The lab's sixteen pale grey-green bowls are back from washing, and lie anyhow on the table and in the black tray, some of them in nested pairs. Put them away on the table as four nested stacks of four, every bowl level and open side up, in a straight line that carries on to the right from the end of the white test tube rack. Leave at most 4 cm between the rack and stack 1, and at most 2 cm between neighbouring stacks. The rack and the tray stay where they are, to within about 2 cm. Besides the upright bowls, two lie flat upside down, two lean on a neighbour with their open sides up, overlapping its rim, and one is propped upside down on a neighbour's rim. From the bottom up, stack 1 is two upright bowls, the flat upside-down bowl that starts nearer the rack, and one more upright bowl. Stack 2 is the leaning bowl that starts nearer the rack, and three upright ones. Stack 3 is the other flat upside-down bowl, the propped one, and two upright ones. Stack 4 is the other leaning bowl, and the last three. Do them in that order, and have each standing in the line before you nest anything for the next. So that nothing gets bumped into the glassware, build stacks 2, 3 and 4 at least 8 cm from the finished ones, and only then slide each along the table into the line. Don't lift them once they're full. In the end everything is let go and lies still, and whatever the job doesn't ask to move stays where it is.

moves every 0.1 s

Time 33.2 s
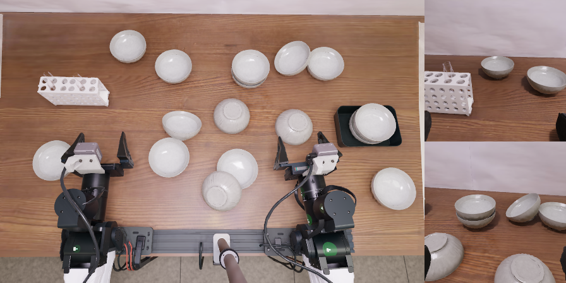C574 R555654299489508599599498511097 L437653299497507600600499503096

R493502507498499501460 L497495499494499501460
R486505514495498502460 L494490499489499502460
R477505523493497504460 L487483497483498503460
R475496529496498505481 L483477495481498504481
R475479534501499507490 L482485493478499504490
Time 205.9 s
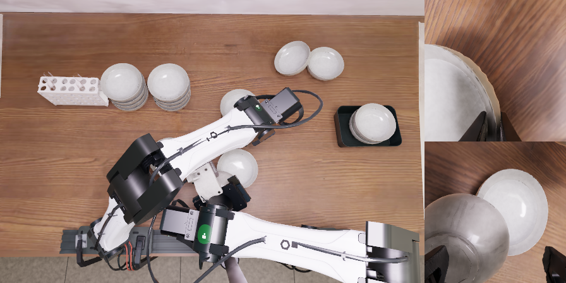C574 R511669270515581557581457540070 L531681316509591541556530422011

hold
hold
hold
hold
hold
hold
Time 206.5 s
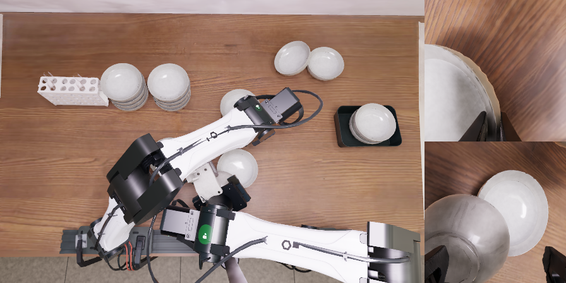C574 R511669270515581557581457540070 L531681316509591541556530422011

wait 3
R498499491501497498500
R494498481501494497500
R491498472502491496500
R490499466503488494500
R488499461503485493500
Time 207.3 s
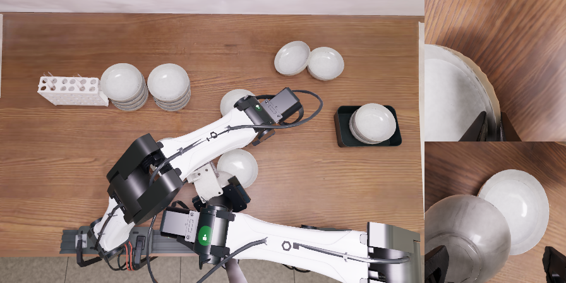C574 R511669270515581557583458538070 L531681316509591541556530422011

R500500500500500500500
R500500500500500500500
R499500499
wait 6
R496499490501496498500
R493498481501492497500
R490498472502488495500
R487498465502485494500
R485499459503483492500
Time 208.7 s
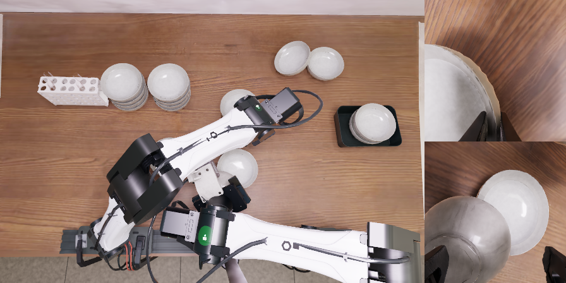C574 R511669270515581557584459536070 L531681316509591541556530422011

R500500500500500500500
hold
R499500499
R499500499
R499500500
R499500501
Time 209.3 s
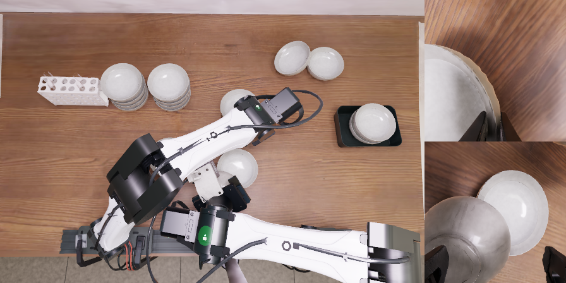C574 R510669270514581557583459537070 L531681316509591541556530422011

R499500502
R499500502
hold
hold
hold
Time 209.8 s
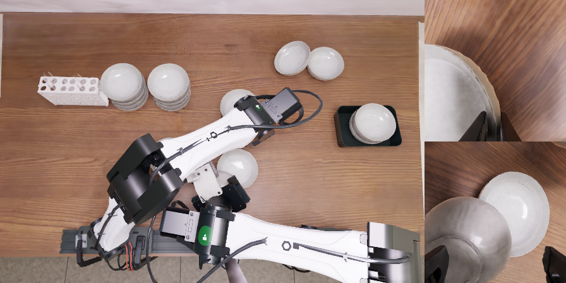C574 R510669270514581558583459538070 L531681316509591541556530422011

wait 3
R498499492501498499500
R494498482501494497500 L500501500
R492498474502491495500
R489498467502487494500
R485499461502485493500
R500500500500500500500 L500500500
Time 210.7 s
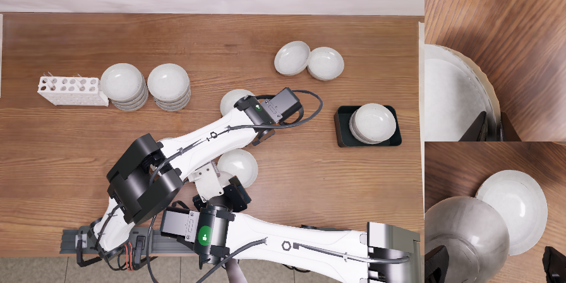C574 R511669270515580558584459536070 L531681316509591541556530422011

hold
R499500499
hold
hold
hold
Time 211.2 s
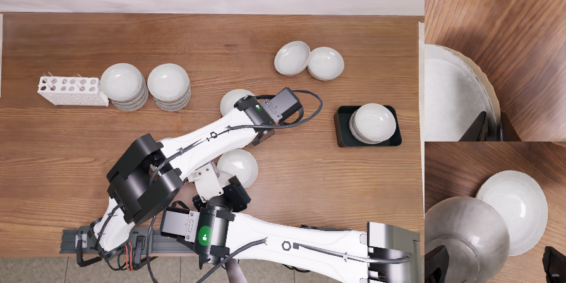C574 R511669270515580558583458536070 L531681316509591541556530422011

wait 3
R496499489501496498500
R493498480501492497500
R490499471501489495500
R486499464502486494500
R484499459502483492500
R500500500500500500500
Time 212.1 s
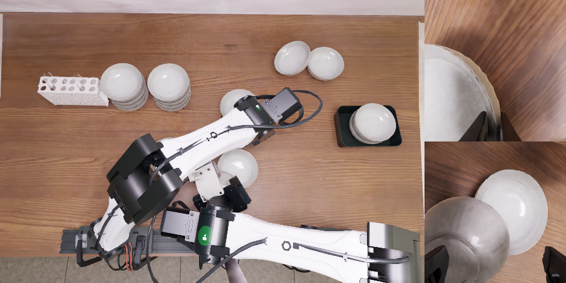C574 R511669270515580558585459535070 L531681316509591541556530422011

hold
R499500499
R499500500
hold
R499500501
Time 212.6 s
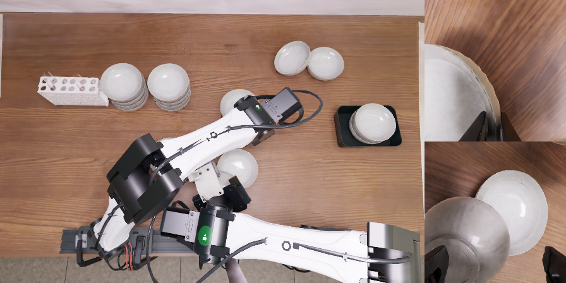C574 R511669270515580558584459535070 L531681316509591541556530422011

R499500502
R499500502
hold
hold
hold
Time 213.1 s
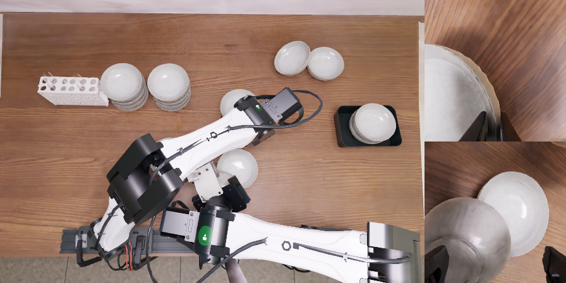C574 R510669270514580558584459537070 L531681316509591541556530422011

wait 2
R498499492501498499500
R495498483501494497500
R491498474501490495500
R488499467502487493500
R485499461502484493500
R500500500500500500500
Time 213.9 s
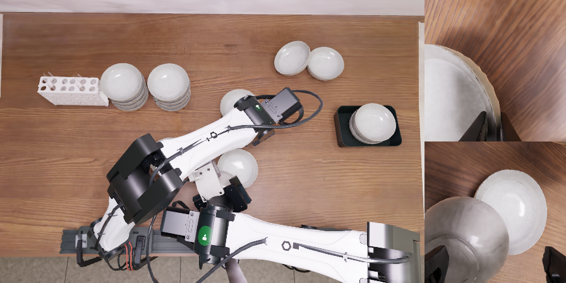C574 R511669270515580558584459535070 L531681316509591541556530422011

hold
R499500499
R500500503
R500500503
R501500503
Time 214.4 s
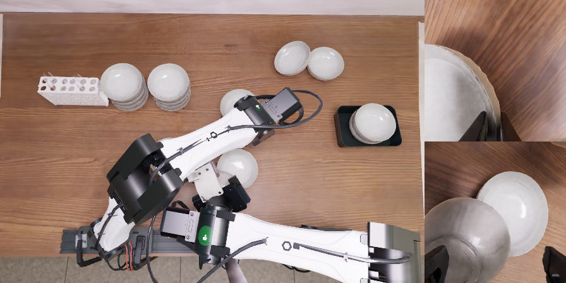C574 R510669270514580558584459537070 L531681316509591541556530422011

R502500501
R503500501
R503500501
R503500501
R500499491500497498500
R497498482501494496500
R495499473501490494500
R492500466502488492500
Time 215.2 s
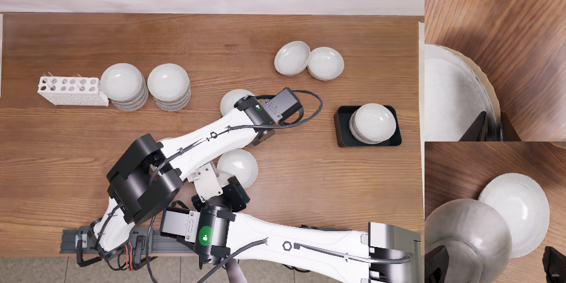C574 R510669271513580558584460536070 L531681316509591541556530422011

R491500460502485490500
R500500500500500500500
hold
R499500499
hold
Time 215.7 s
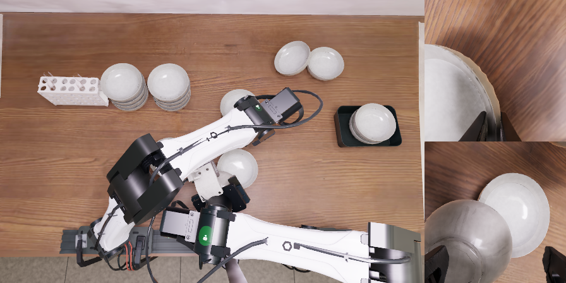C574 R510669271513580558585460535070 L531681316509591541556530422011

hold
R499500498
R499500498
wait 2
R496500489501499500500
R493499479503498499500
R490500470504497497500
R487500463505495495500
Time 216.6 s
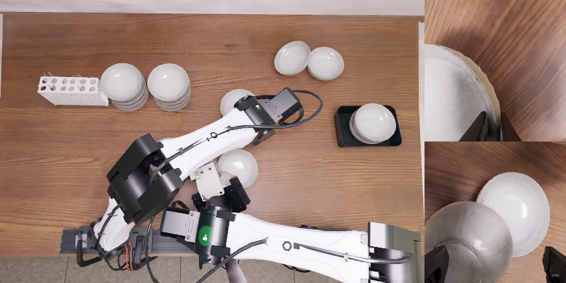C574 R510669271514580559588462530070 L531681316509591541556530422011

R500500500500500500500
R500500500
R496499494500496498500
R491498494500496500500
R496500497500497498500
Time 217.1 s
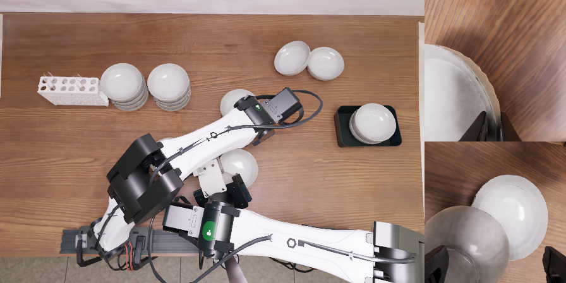C574 R511668272514580558589464529070 L531681316509591541556530422011

R496500498500497499500
R496499499
R496499500
R496499501
R495499502
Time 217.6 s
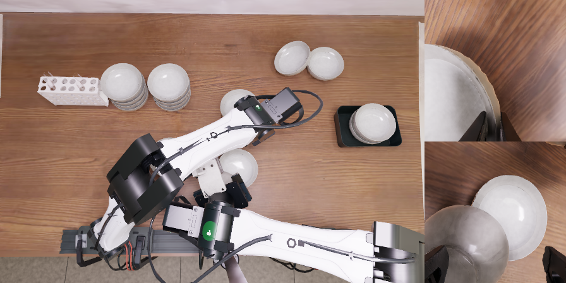C574 R511668272514580558587462531070 L531681316509591541556530422011

R495499502
R495499501
R495499501
R495499502
R495499501
R495499501
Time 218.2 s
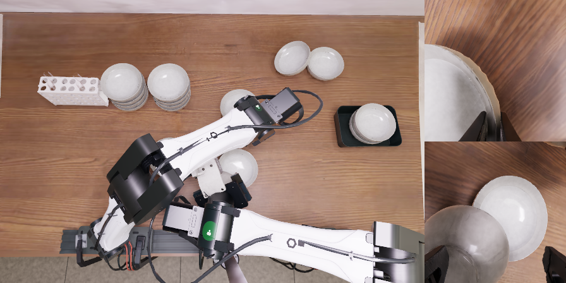C574 R511668272513580558587462532070 L531681316509591541556530422011

R496499501
R497499501
R498499501
hold
hold
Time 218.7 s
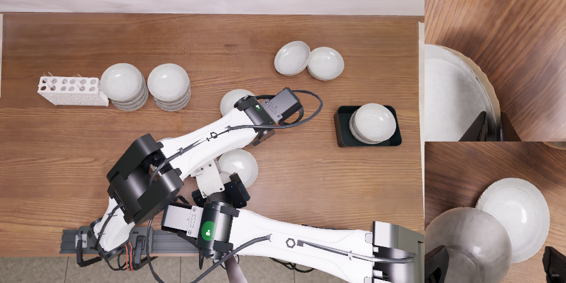C574 R510668272513580558587463532070 L531681316509591541556530422011

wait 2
R498500493501500498500
R495500486502498497500
R493498476503497496500
R495496471504497495500
R500500500500500500500
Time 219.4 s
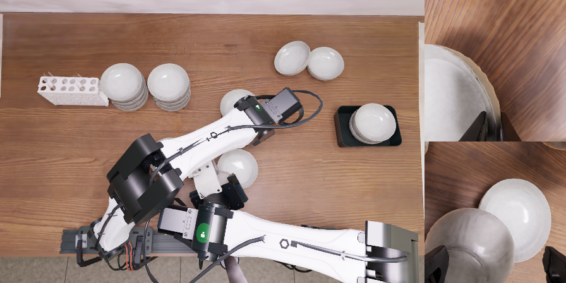C574 R509668273514579559588463530070 L531681316509591541556530422011

R500500500500500500500
R500500498
R503500502
R503500502
R503500502
R503500502
R503500502
R503500501
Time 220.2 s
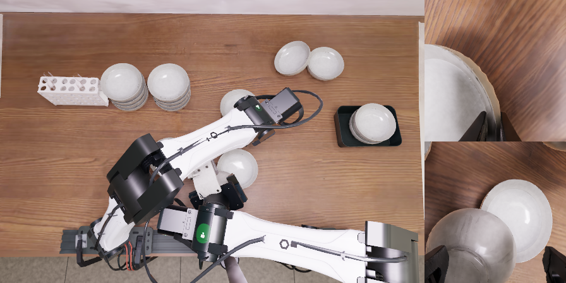C574 R508668272513579559587463531070 L531681316509591541556530422011

R502500500
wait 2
R500500492501499498500
R499501485501498497500
R496499476502497496500
R494498469503495496500
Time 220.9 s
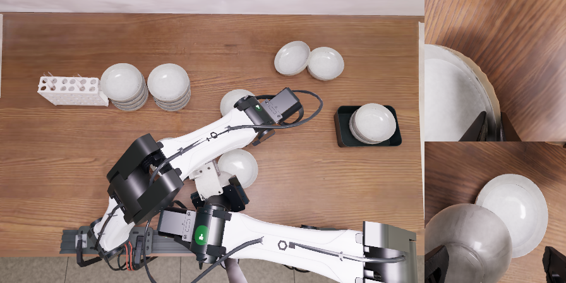C574 R510668271516579559587461529070 L531681316509591541556530422011

R500500500500500500500
R500500500
R496501499500496500500
R495501497500496500500
R497501500
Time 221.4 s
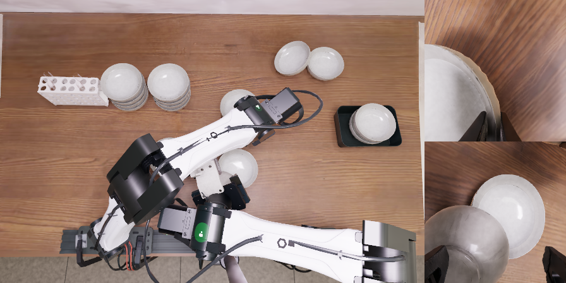C574 R511668272517579559588460528070 L531681316509591541556530422011

R497501500
R497501499
R497501499
R497501499
R496501492501497500500
R494501485501496499500
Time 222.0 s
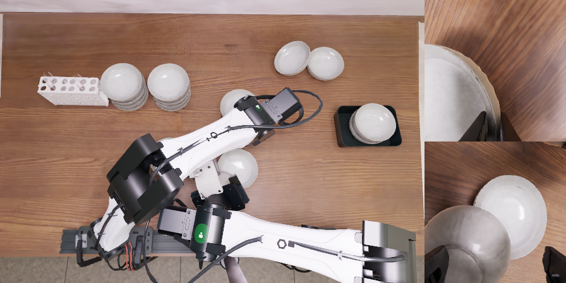C574 R510668271516579559587461529070 L531681316509591541556530422011

R492500475502494497500
R500500500500500500500
R500500500
R499501499
R499501497
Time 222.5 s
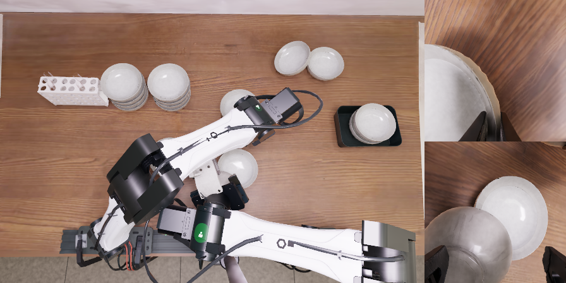C574 R510668272516579559588461528070 L531681316509591541556530422011

hold
hold
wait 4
R499501492501498499500
R498501485501497498500
R495500476502495496500
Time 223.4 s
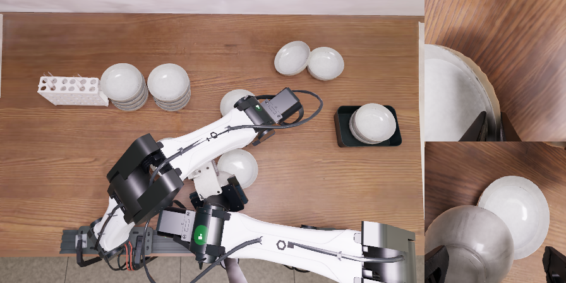C574 R509668271516579559588461529070 L531681316509591541556530422011

R494498468503494495500
R491498468503492495500
R500500500500500500500
R500500500500500500500
R498500499
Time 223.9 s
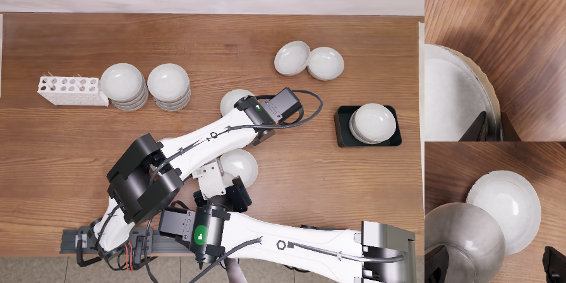C574 R512668271519578559588460524070 L531681316509591541556530422011

R501501503
R501501503
R501501503
R502500501
R503500501
